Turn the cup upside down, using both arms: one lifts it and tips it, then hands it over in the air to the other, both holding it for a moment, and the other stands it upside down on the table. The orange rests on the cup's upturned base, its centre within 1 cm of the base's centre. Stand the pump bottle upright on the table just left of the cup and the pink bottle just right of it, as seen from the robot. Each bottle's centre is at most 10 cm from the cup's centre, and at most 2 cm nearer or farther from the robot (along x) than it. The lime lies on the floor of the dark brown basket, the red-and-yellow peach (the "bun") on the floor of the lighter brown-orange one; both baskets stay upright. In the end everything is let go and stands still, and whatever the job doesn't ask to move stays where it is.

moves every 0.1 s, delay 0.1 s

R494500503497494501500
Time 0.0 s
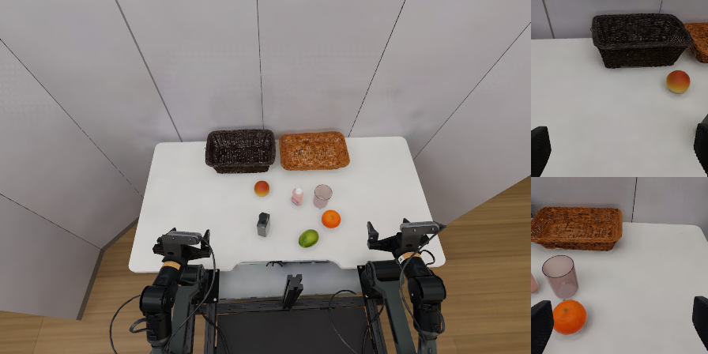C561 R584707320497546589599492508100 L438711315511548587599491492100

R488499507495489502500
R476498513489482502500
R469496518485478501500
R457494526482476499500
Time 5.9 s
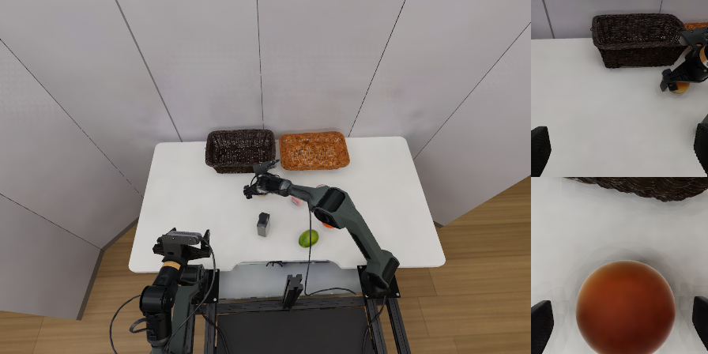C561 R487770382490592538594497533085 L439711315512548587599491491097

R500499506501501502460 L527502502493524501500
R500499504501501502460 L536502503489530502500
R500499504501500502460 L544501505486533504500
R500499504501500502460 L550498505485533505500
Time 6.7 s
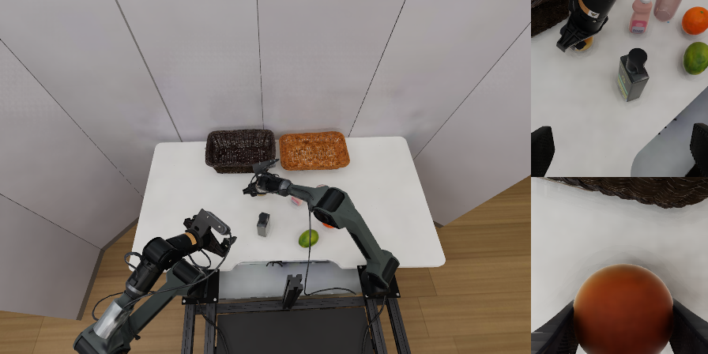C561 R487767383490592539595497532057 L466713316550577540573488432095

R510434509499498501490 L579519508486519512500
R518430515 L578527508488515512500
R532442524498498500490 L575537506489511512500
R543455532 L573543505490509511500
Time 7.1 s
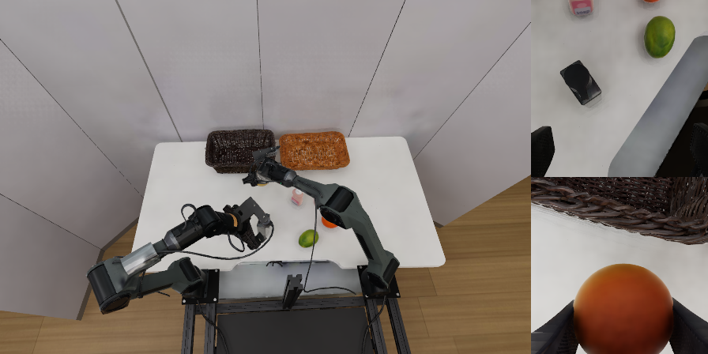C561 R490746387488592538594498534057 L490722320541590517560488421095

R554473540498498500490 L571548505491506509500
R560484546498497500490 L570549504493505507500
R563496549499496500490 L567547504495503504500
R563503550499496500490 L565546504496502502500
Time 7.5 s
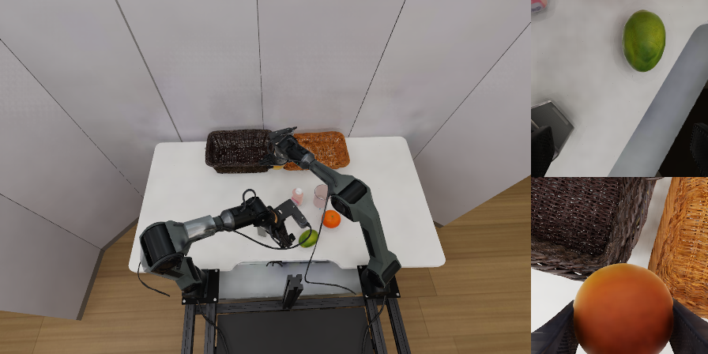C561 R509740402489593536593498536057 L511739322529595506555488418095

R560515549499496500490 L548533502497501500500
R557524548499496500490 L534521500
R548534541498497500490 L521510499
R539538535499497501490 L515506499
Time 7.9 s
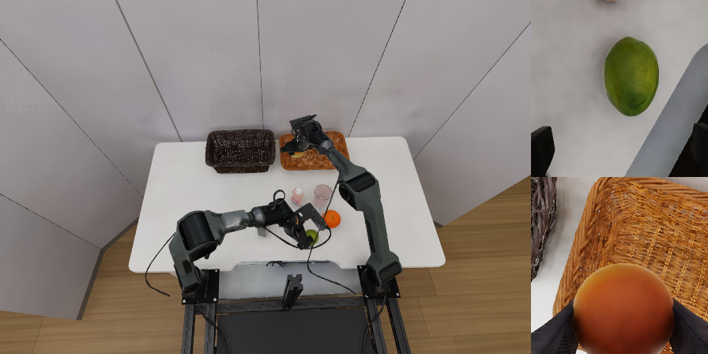C561 R529748418489594533592497538057 L522748324528596504554487417095

R523531522 L512504498
R509522513501497502490 L510503498
R500511507502498502490 L508502497
R498507504 L507501497
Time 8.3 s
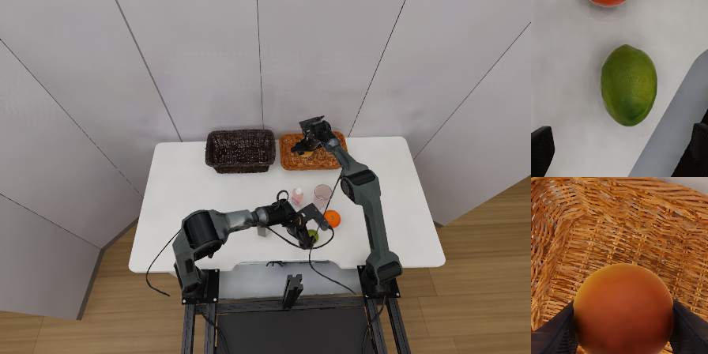C561 R536758423489594531592497540057 L524749324528596504554487417095

R499505503 L507501497
R499504502 L507501497
R500503502 L506501498
R500502501 L506501498
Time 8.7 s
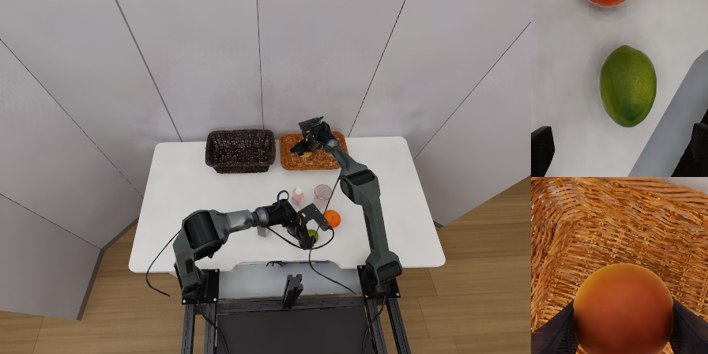C561 R535759423489594532592497540057 L524749324528596504554487417095

L506500498
L506500498
L506500498
L506501498
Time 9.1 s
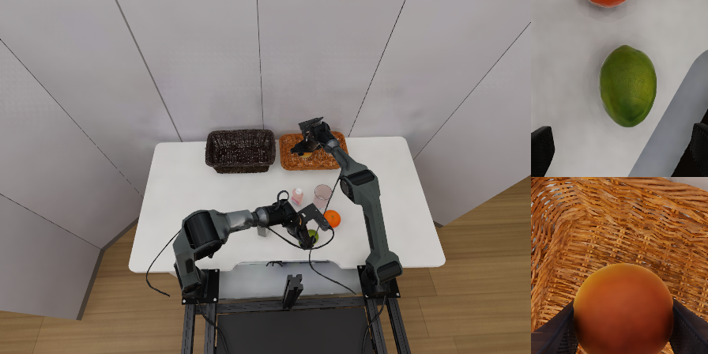C561 R535759423489594532591497540057 L524749324528596504554487417095

L506501498
R500498502 L505500498
R500498501 L505500498
R500498501 L505500498
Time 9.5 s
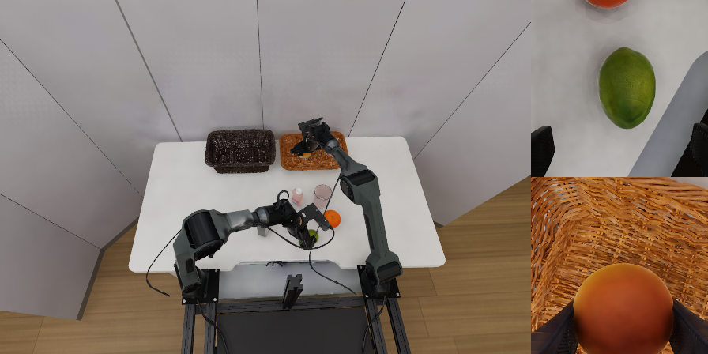C561 R535760423488594532591498541057 L524749324528596504555487417095

R501498501 L504501498
R501498501 L504501498
R501498501 L504501498
R501498501 L504501498
R501498501 L504501498
L504501498
R501498501 L503501498
L502500499
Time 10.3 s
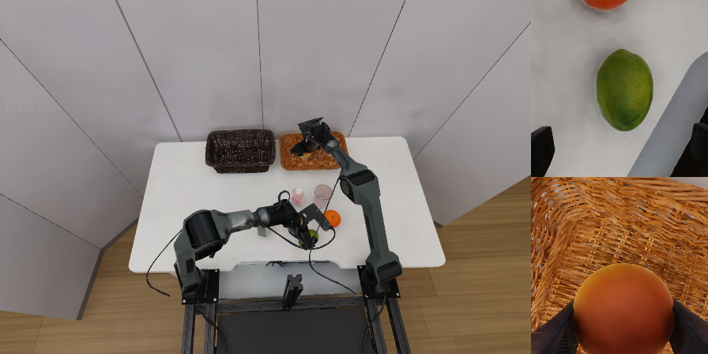C561 R535759423487594532591498541057 L525750323529596503555486417095

hold
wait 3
L506509501
L512517503
L516531503
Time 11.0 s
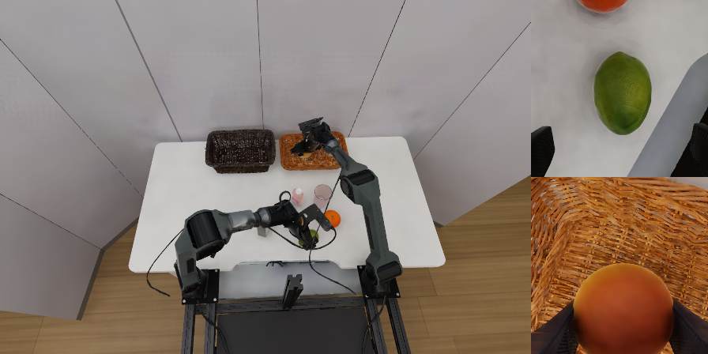C561 R535759423488594532591498541057 L527752324529596503555486418095

L518540503500499500500
L516538502
L513532502
L509522501
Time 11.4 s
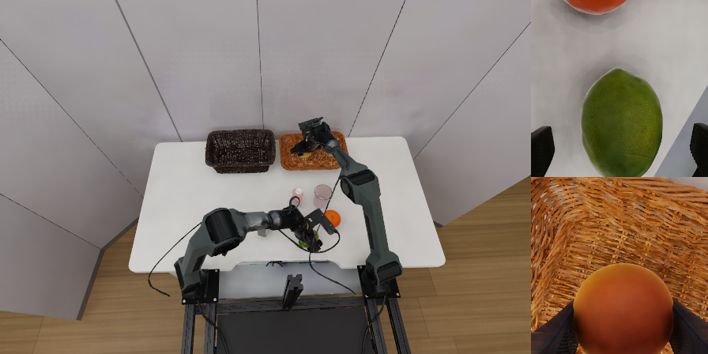C561 R535759423487594532591498541057 L532765324528596503556486418095

L507516501
L504508501500501499460
L502503501500501500460
L501500501501501500460
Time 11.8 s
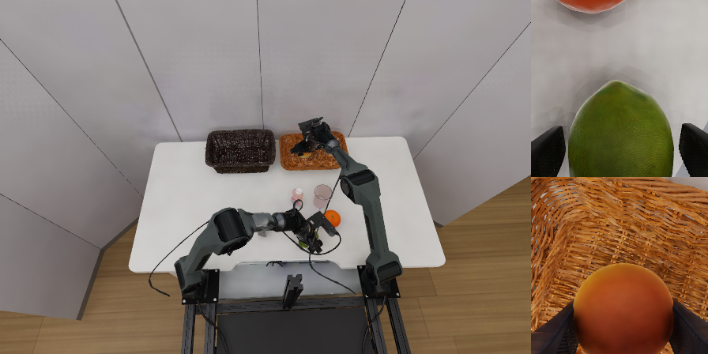C561 R535759423487594532591498541057 L534769324529596503556485419060

L500499501501501500460
L499500501501501500460
L499500501501501500460
L499500500501501500460
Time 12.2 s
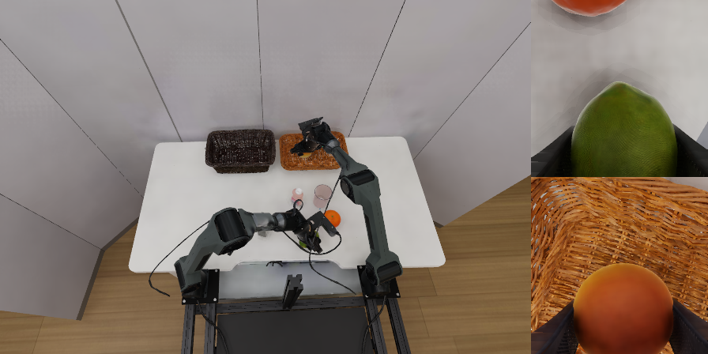C561 R535759423487594532591498541057 L534769324529596503556485419056

hold
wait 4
L498491500
L498481500
L495465506501498499490
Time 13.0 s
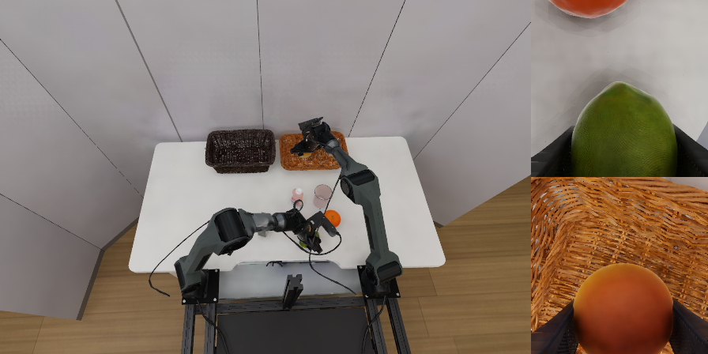C561 R535759424487594532591498541057 L534768324529596503556486418056

L491452513501496499490
R500506499 L482444530502492498490
R500512499 L473443546503489499490
R500516499 L465447557503487500490
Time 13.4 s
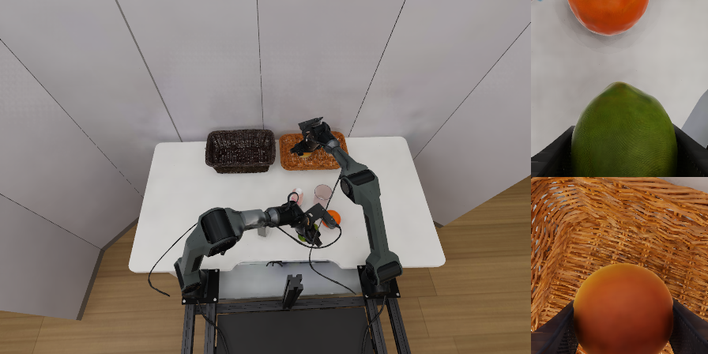C561 R535759424487594533591498541057 L531755329531595506559486421056

R501518498 L461451562503487500490
R501516497499500500524 L459454563503487500490
R501514497498500499524 L458455562504488500490
R502500494498500499519 L458456562504488501490
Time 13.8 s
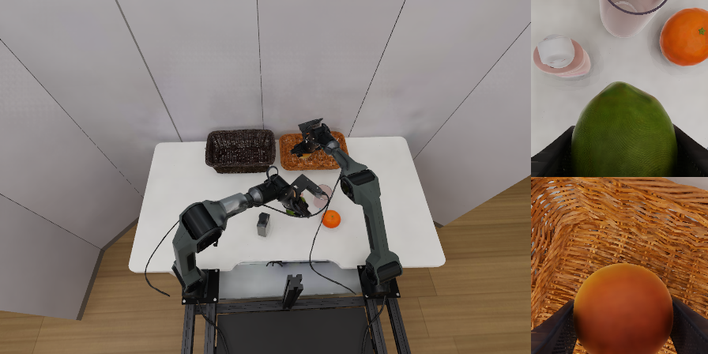C561 R535762424487593534591498541078 L518738352530594516572488432056

R503486491 L457457563504488501490
R503469481498496499500 L455466565504488501490
R503456472499492498500 L454476567503488502490
R499455456498486497492 L453494568501488503490
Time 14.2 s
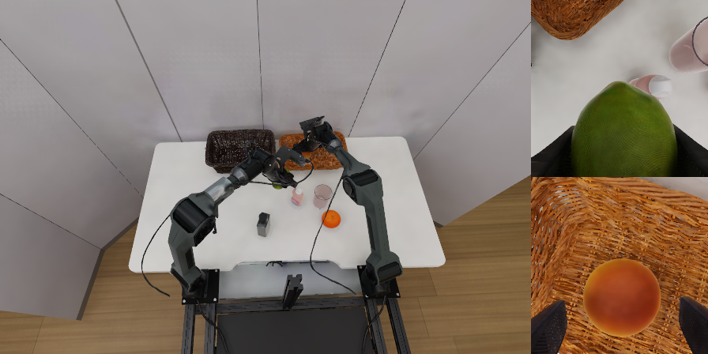C561 R536751421486593535590497543080 L505725374528593525582491443056

R495459444496482496492 L453507568500488504490
R488471431494479495500 L453517567500489504490
R485480425494477495500 L454522567500489504490
R484492421493476495500 L455525566500489504490
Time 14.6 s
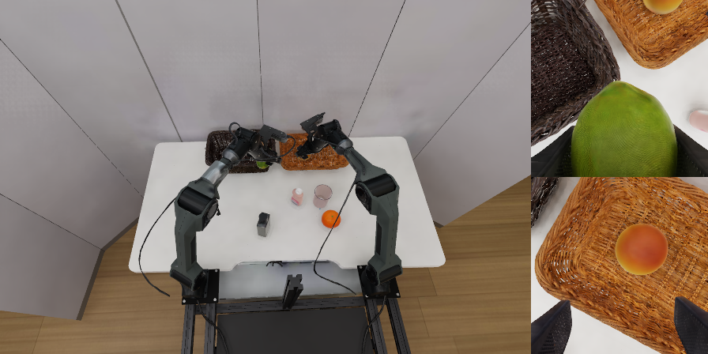C561 R535738405483593531581495559073 L493729394522593529588494454056

R485500420492476494500 L455525565500489503490
R486508422491476494500 L457530562500490503490
R488513425491476494500 L458535559500490503490
R491514444493482495500 L467542544499492503490
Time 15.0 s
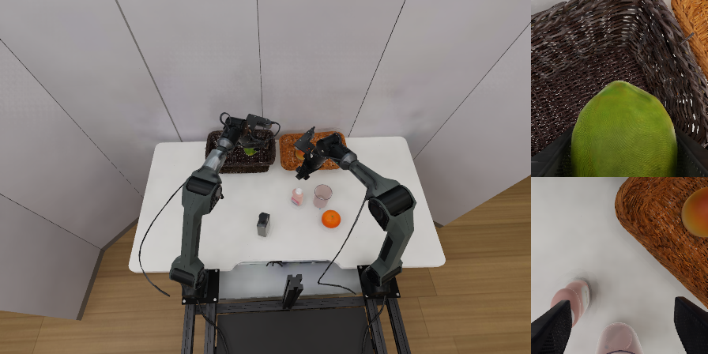C561 R531735381481596521562496578073 L480739416515593532594496466056

R495512461494488496500 L476548530498493503490
R497509475496493497500 L485538514498496502490
R499508482496495498500 L494525507500497501490
R499508485497496498500 L497511505
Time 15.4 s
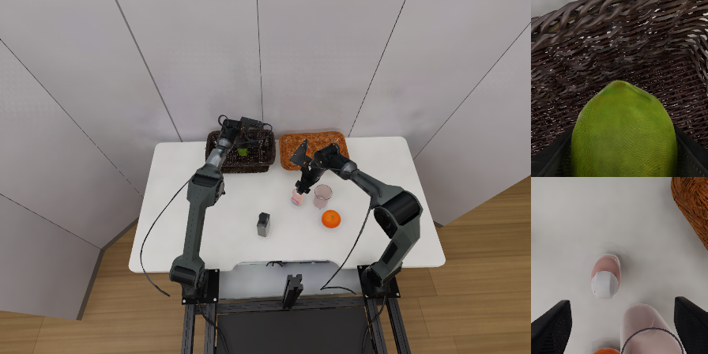C561 R529736369481597515551497586073 L472756425510595530596499472056

R500508488497497498500 L497505505
R500507490497498498500 L497504503
R500506492497499499500 L497504502
R500506493497499499500 L497503501
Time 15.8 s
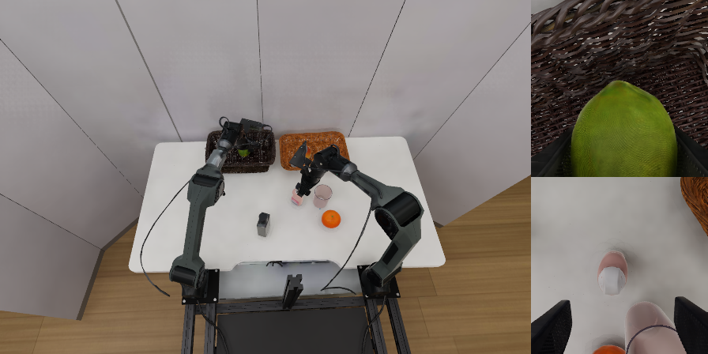C561 R529737368481597514550497587073 L472758425510594532596499472056

R500506493497499499500 L497501501
R501506493498499498500 L497500501
R501506493498499498500 L497500501
R501507493498499498500 L497500501
R501507493497499498500 L497500501
R500507494497499498500 L497500501
R500506494498499498500 L497500501
R501506494498499498500 L497499501
R501507494498499498500 L498499501
R501506494498499498500 L497499501
R501506494497499498500 L497499501
R501506494497499498500 L497499501
R501507494498499498500 L497499501
R501506494 L498499501
R501506494 L498499501
R500506494 L497499501
R500507494 L497499501
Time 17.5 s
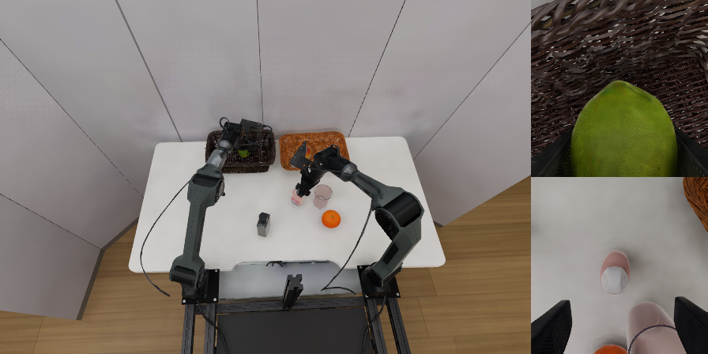C561 R529736368481597514549498587073 L472758425510594531596499473056

R500507494 L497499501
R501506494 L497499501
R501506494 L497499501
R501507494 L498499501
R501507494 L497499501
R501507495 L498499501
R501506495 L498499501
R499512494498505499500 L497506500
R497518494497511499500 L497513498
R495524494497516499500 L497515499
R495527496498518499500 L498512500
R495538498498513498500 L498504502501500500524
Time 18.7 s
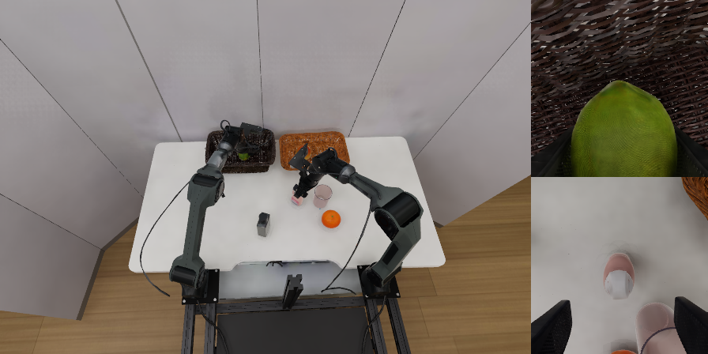C561 R527740367481597516561499579073 L472763424510595531596499473056

R494547500498508498500 L498501502501500500524
R495547501498503498500 L497487499500500500519
R496542500498501498500 L496474495
R497533499 L493456482
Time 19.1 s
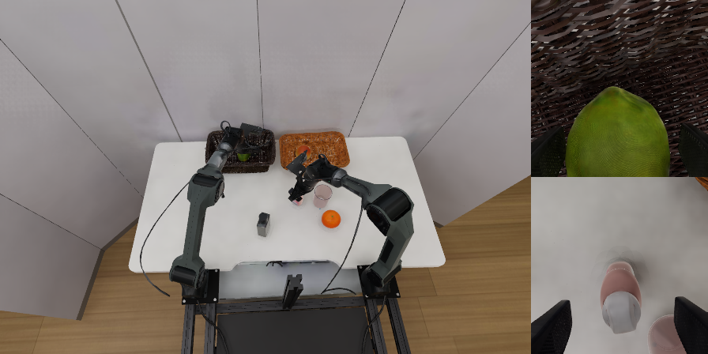C561 R525752368483597516567499575073 L472762424510595531596499473078

R499527498 L490442470
R500519496498500498460 L487442454498500501500
R501514495498499497460 L486448442
R502511495498499497460 L486458433497500501500
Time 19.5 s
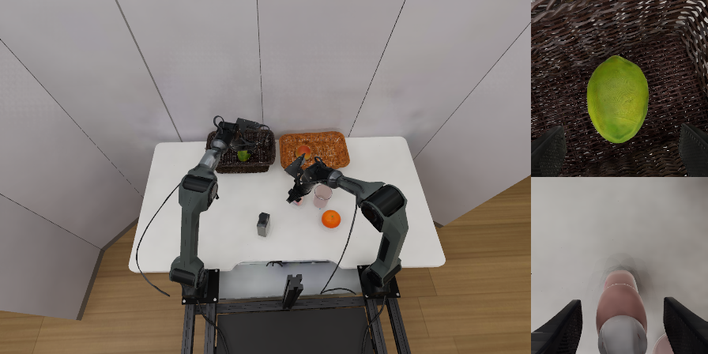C561 R524756369483597517567499574038 L468743412510594531596499473078

R502510494498500498462 L487464429497500501500
R502510494498500498469 L490467428
R502510494498500498470 L492468429499500500500
R502503494498500498470 L500475427
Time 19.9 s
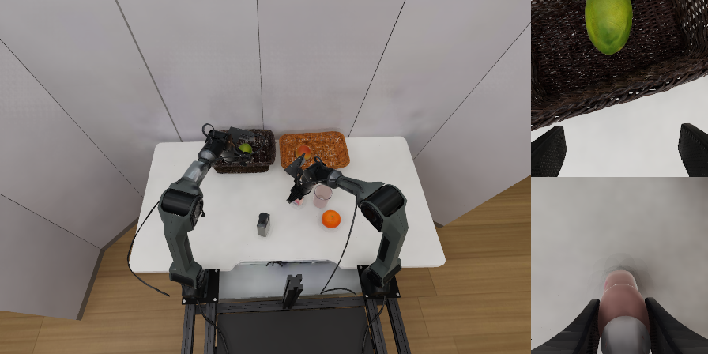C561 R524756369483597517567499574031 L465732391509595529596499473078

R502495495498500498490 L506482425499500500500
R497488499498499498490 L517495424498500501500
R491481504 L525504426497500501500
R481484513 L532512429497500501500
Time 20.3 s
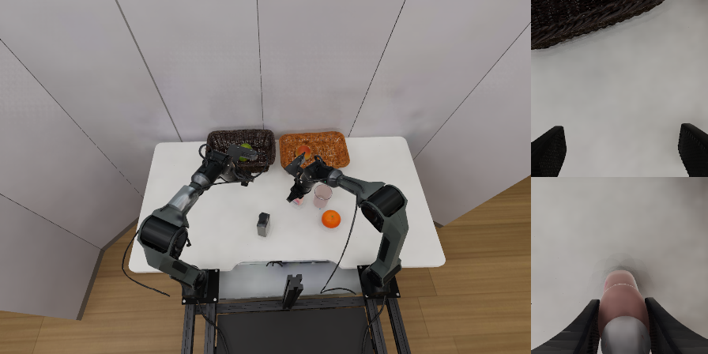C561 R523752371483597517567499575031 L470727363508596528596500472078

R474492518 L536516432
R478505514497499497490 L536516437498499500500
R484513508497499497490 L535515441
R493516501497499497490 L525511458
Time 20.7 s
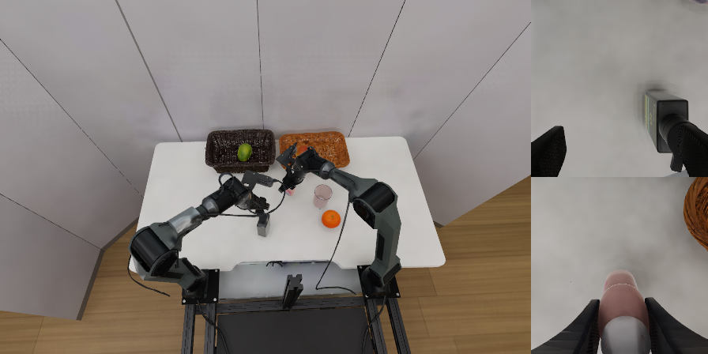C561 R515749377482597517566499575031 L482732340507597525596500471078

R497515498498500497490 L516506473
R499513496498500497490 L508503486
R499510497 L505501491
R499509497 L503501494
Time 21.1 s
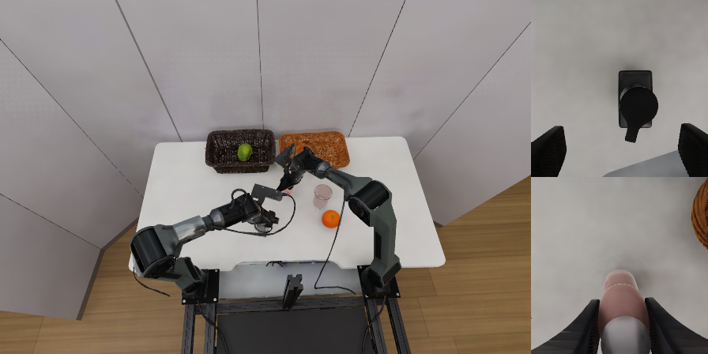C561 R515752377483597516566499575031 L487734333507596526596500473078

R499507497 L502501495
R499507498 L500500497
R499507497
R499507497
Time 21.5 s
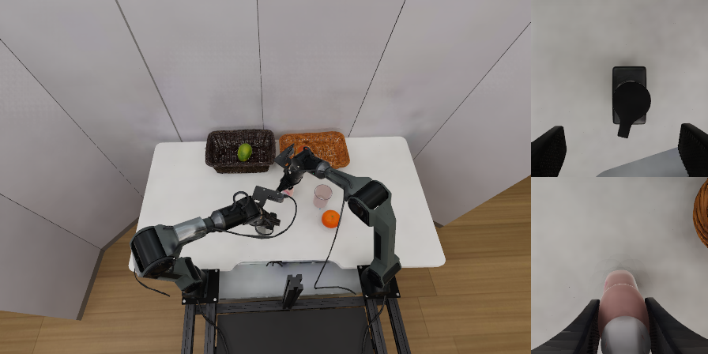C561 R515752377483597515566499575031 L488734332508596526596500473078

R499506498
R499506497
R499506497
R499507497
R499506497
R499506498
R499507497
R500507497
R500507497
R499507497
R499507497
R500507497
R500507497
R500507497
R499507497
R500507497
R500506498
R500505498
R500505498
R500505498
R500505498
R499504498
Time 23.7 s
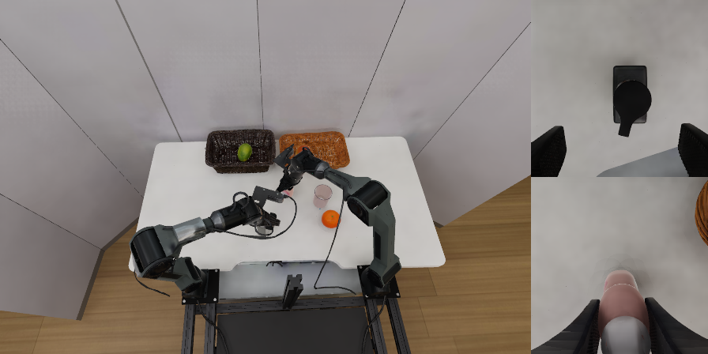C561 R515753377484598515566499575031 L487734332507596526596500473078

R500502498
hold
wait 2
R497505501
R494510503
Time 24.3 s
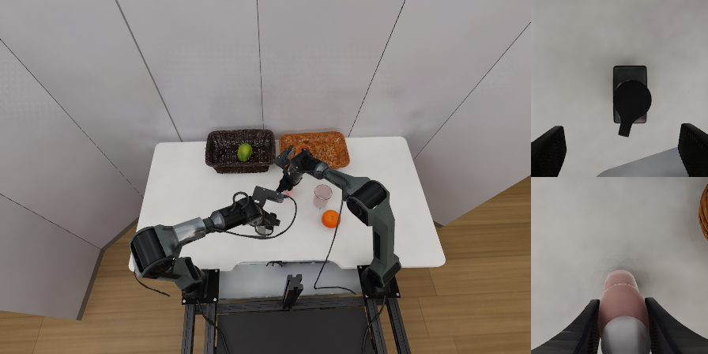C561 R514753377485598515566499575031 L487734332507596526596500473078

R494512504
R496511504
R497507503
R498508502
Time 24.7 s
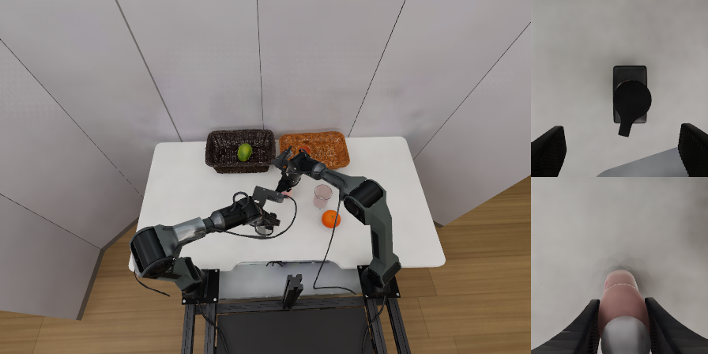C561 R513756378485598515566499575031 L487734332507596526596500473078

R500508500
R501508499
R501508499499500500525
R501508498499500499525
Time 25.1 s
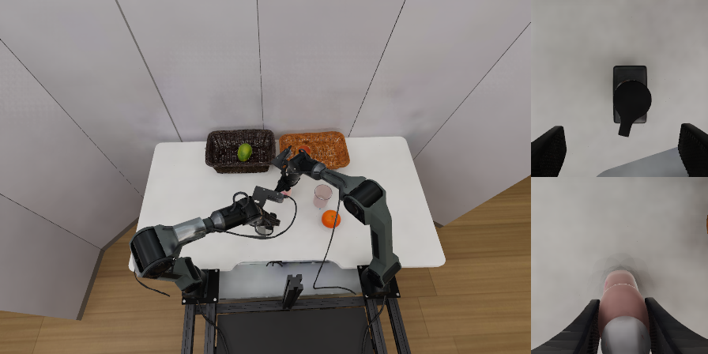C561 R513756378484597516566498575033 L487734332507596526596500473078

R502508498499500499519
R502505498
R502503498
R501503499
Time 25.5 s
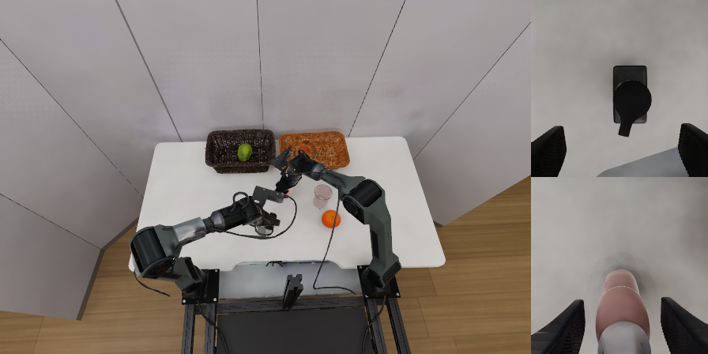C561 R513758378484597516566499575054 L487734332507596526596500473078

R501502499
R503490497
R506478495
R512465491500502500500
R516456488501504501500
R524458485504512502540
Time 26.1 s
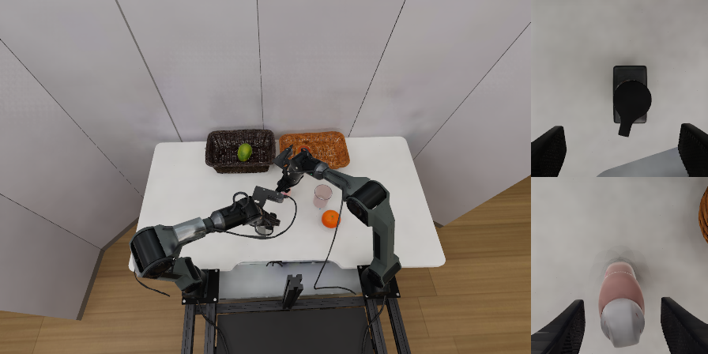C561 R515749377483597517567498574054 L487734332507596526596500473078

R530465482506519503540
R541474477509526504531
R547479475512530506511
R551489475513532507500 L505510503
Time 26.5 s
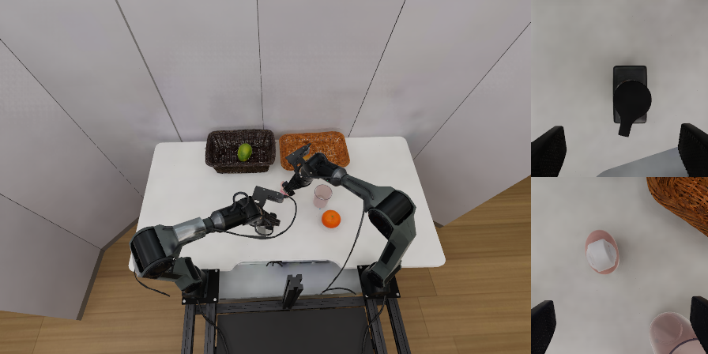C561 R527738369486594530584495555099 L487734332507596526596500473078

R551498476513532507500 L509520506499501500500
R546507478512529507500 L512535510
R541511480511526506500 L512545514
R530510486509520505500 L510543514
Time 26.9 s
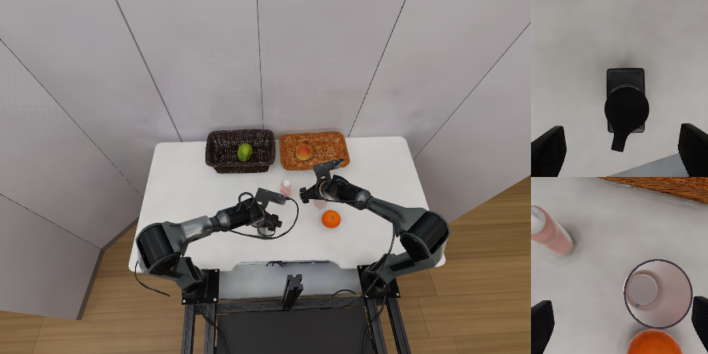C561 R542739362493589544596495526099 L489741333507597525596501471078

R522507491507514504500 L508536513
R513504495505509502500 L506526511
R509503496503506501500 L505520509
R506502497502504501500 L503513507501500499460
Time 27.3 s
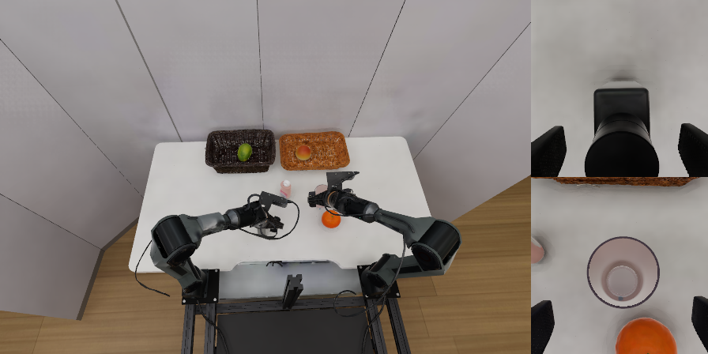C561 R549742359498585552600498508099 L491753336507597525596501471078

R505501497 L503508505501500499460
R503501498 L502504504500500499460
R502501499 L502503503500500499460
R502500499 L501503502500500499465
